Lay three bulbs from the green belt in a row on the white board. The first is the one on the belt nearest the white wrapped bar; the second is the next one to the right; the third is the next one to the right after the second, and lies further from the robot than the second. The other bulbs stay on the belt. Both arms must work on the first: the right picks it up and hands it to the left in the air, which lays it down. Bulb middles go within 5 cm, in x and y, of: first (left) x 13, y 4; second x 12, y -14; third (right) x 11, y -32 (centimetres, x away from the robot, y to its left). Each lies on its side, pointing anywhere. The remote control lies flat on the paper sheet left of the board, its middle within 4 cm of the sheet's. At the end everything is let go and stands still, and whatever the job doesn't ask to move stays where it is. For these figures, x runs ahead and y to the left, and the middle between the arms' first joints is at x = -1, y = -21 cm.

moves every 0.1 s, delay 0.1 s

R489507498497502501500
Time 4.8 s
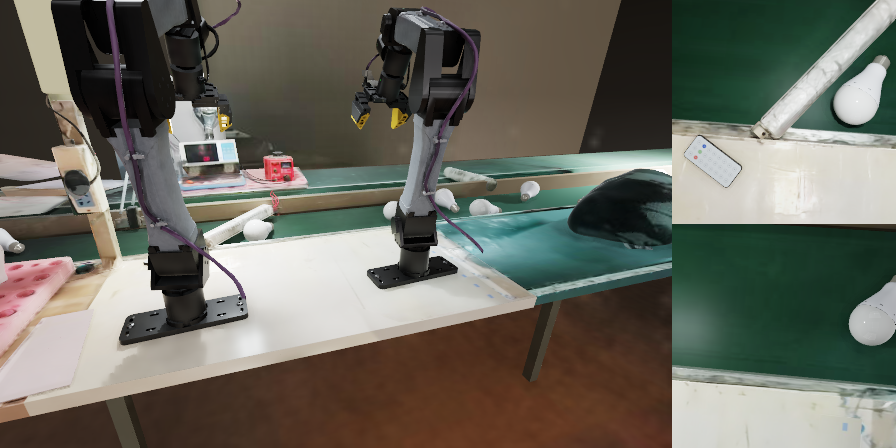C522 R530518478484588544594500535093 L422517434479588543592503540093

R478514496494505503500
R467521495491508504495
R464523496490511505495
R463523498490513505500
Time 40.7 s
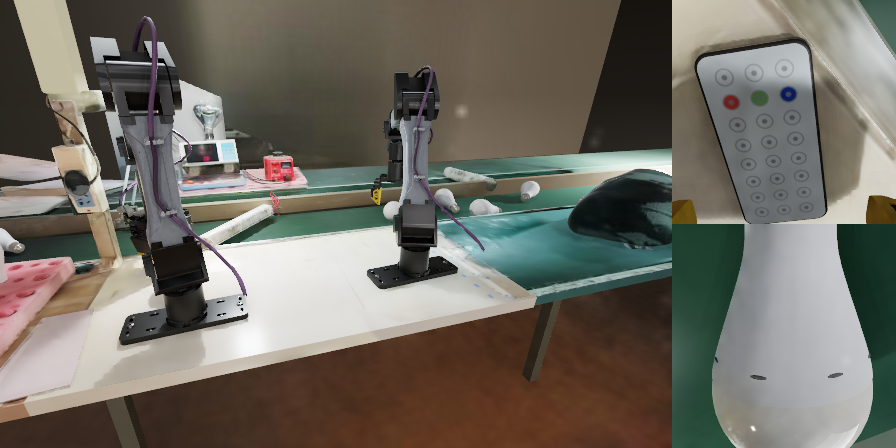C522 R550582501502600496596497472093 L404585415498600496539504592062

R500531503501501500500 L501515498
R500527503 L502512497
R500523503 L503512495
R500520501 L504511494
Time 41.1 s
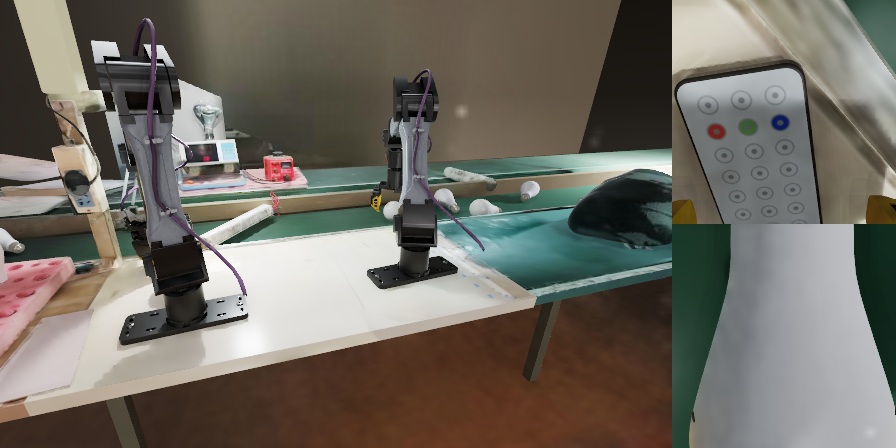C522 R550588502502600496596497472093 L403587417497600498539503592062

R500513502 L504510493
R500508503 L504508493
R500505504502500500500 L505508493
R500503504 L505508492
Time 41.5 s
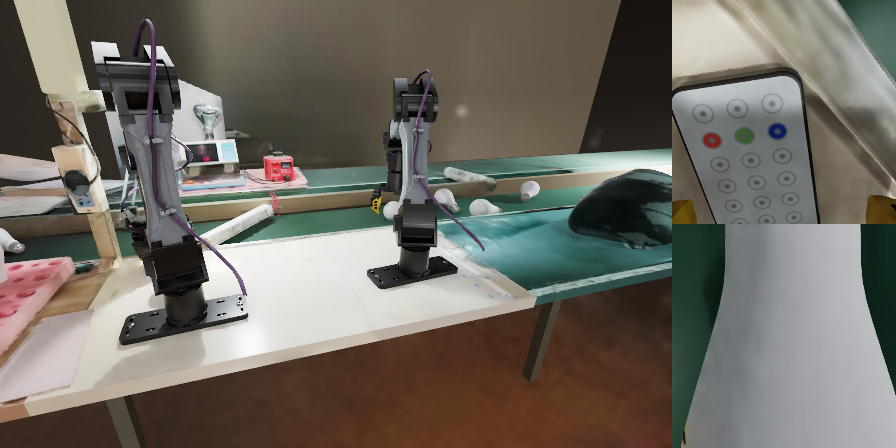C522 R550589502502600496596497472093 L403588417497600498539503592062

R500503504 L505508492
R500503504 L505508492
R500503504 L505507492
R500503504 L505507492
R500503504 L504506494
R500503504 L503504495
R500503504 L503504495
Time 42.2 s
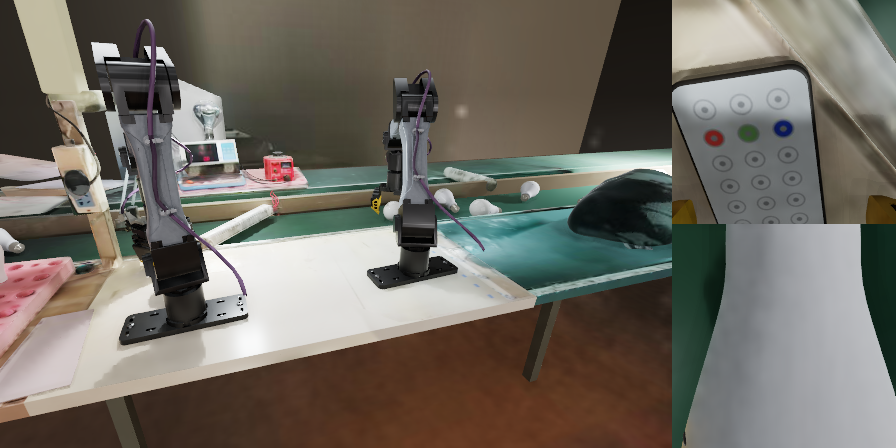C522 R550590502502600496596497472093 L403589416497600497539503592062

R500503503 L503504495
R500503501 L503504495
R500503500 L503504495
R500503499 L503504496
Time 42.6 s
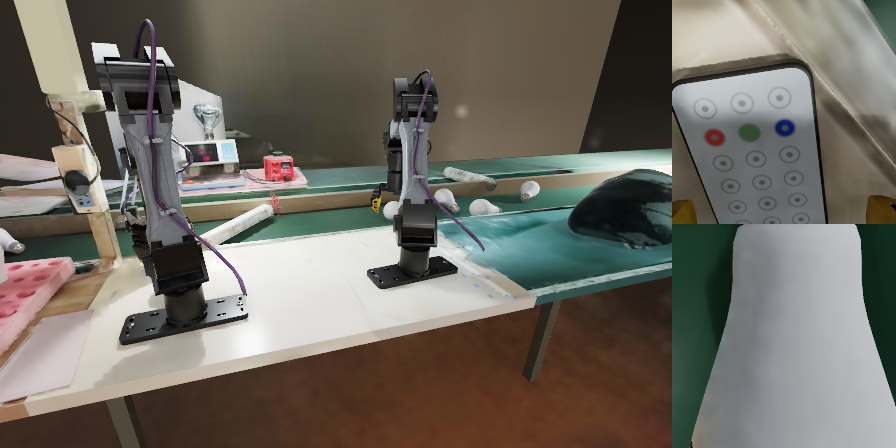C522 R550590503502600498596498472093 L403589416498600497539504592062

R500503499 L501502498
R500503499
R500503499
R500503499
R500503499
R500503499
R500503498
R500503498
R500502498
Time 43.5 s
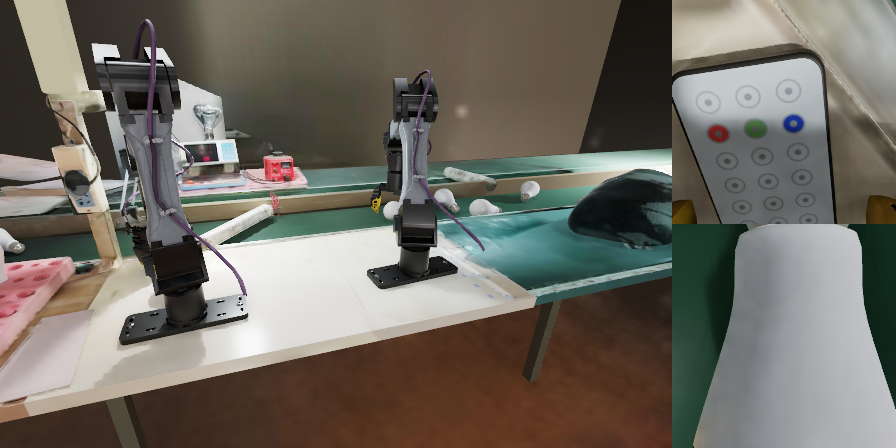C522 R550590503502600498596498472093 L404590415498600496539504592062

R500502498
R500502497499501500495 L500500500500500500495
R500502498499501500495 L500500500500500500495
R500502498499500500492 L500500500500500500492
R500502498499500500492 L500500500500500500492
R500502498499501500492 L500500500500500500492
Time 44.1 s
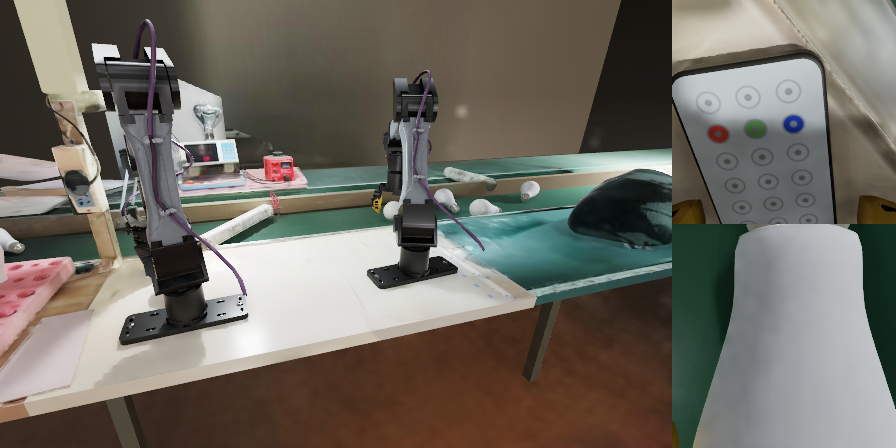C522 R550590504502600498596498472084 L404590415498600496539504592054

R500502498500501500492 L500500500500500500492
R500502498500500500492 L500500500500500500492
R500502497499500500492 L500500500500500500492
R500501497499500500492 L500500500500500500492
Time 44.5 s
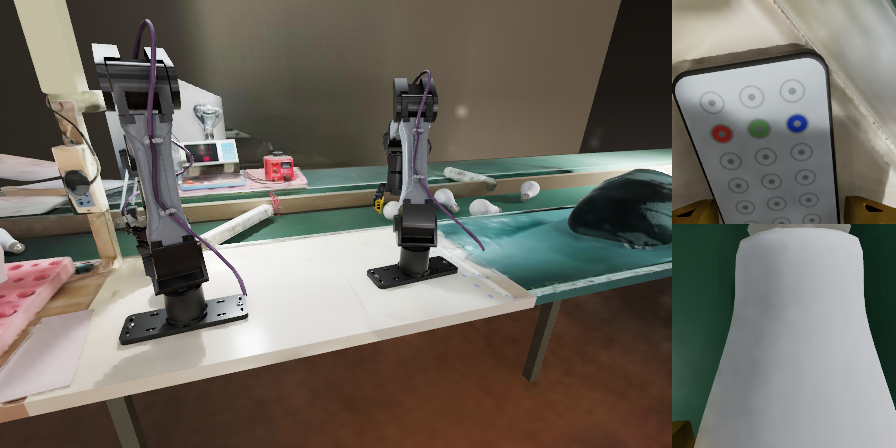C522 R550590504502600499596498472072 L404590415498600496539504592045

R500501496499501500492 L500500500500500500495
R500501496499501500492 L500500500500500500495
R500501496499500500492 L500500500500500500506
R500501496499500500495
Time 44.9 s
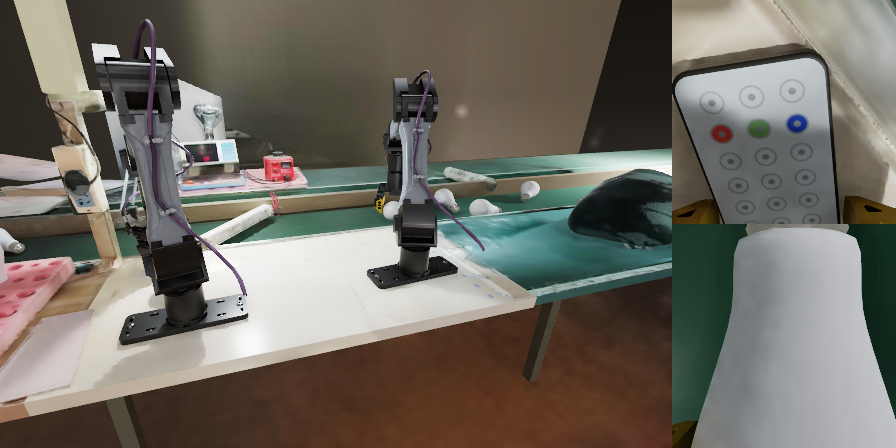C522 R550590504502600499596498472066 L404590415498600496539504592044

R500501496499500500495
R500487496499500500506
R500474496
R499459496
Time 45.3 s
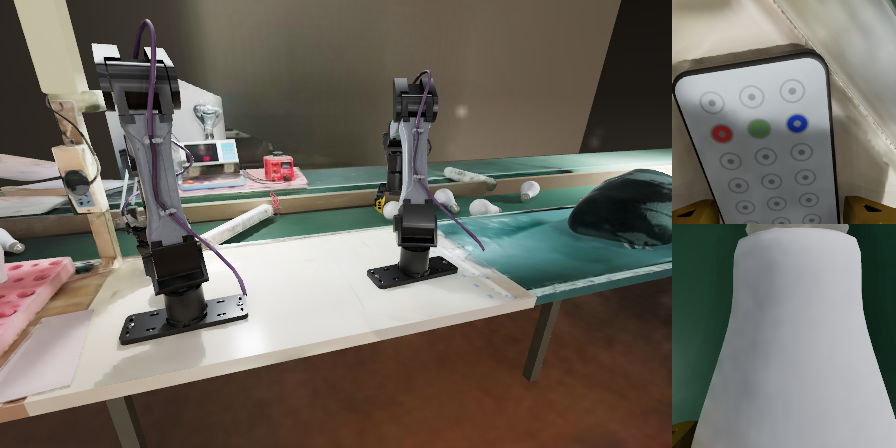C522 R550590504502600499596498472066 L404590415498600496539504592044

R499445496
R498436496
R498443493
R492443485500498500500 L501493500
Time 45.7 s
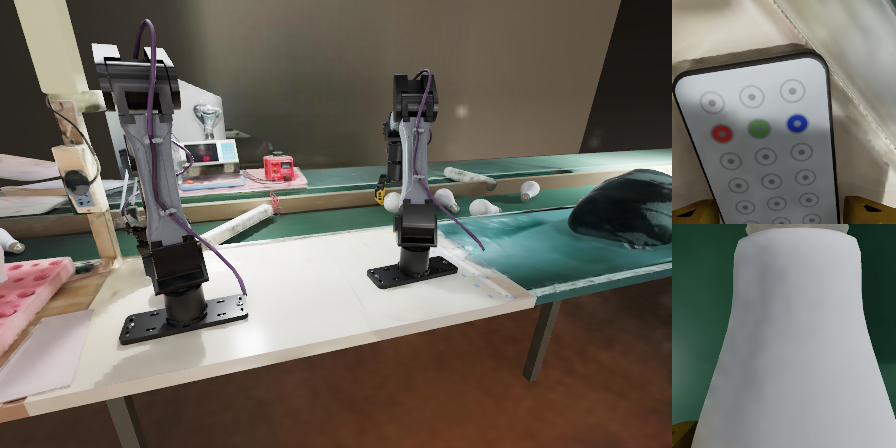C522 R550581505502600498596498472066 L404590415498600496539504592044

R487444477500495500500 L501487499
R483440474500493500500 L501480499
R484447479501493500500 L501479499
R479456475501491500500 L501468501501502500500
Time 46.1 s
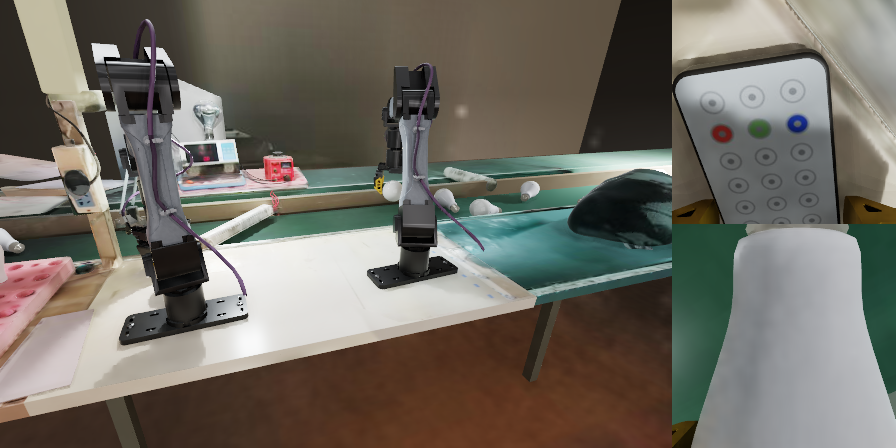C522 R548570502502600497597497475066 L404589414499600495539505592044

R475466468501490500500 L500459502502503501500
R469471460500488500500 L501451501502505501500
R474476463499489500500 L502458499501504501500
R475481464499490500500 L505460493500508500500
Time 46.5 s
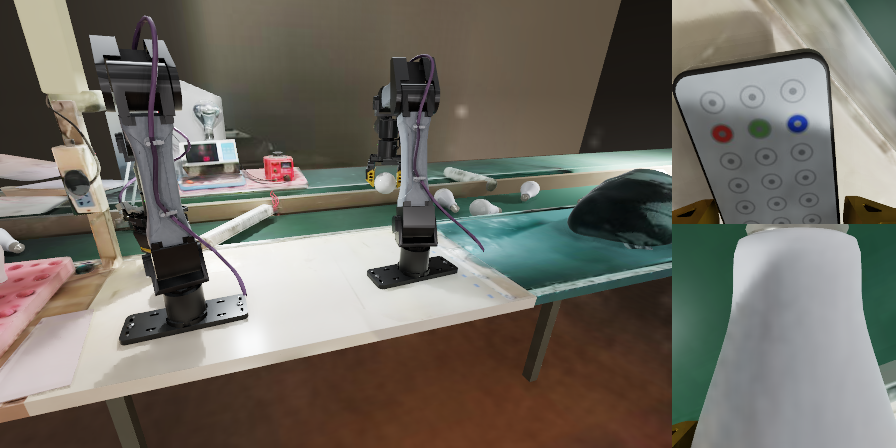C522 R540564495502600499599498485066 L403581416498600497541504591044

R475487463500490500500 L507460489499511499500
R471490458500488500500 L507454488499515500500
R475487468502490501500 L505459491500513500500
R476486473504491501500 L507465482500513500500
